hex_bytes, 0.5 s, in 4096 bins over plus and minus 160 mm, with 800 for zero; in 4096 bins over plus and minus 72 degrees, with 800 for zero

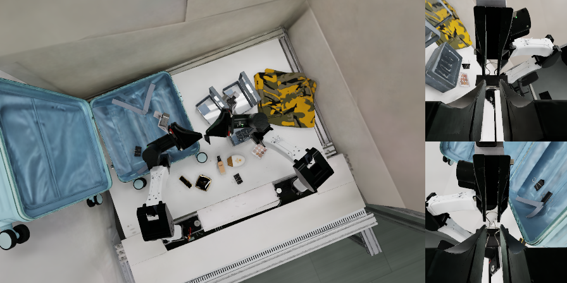R -13 812 104, -99 -12 -8, -14 85 51, 19. L -61 812 88, 88 -11 45, 15 -86 -50, 19. Camera 1061, 0 100 8, 100 0 0

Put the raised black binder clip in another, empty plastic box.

8228257AE7ED80A7FBF3582E80577880680980B959
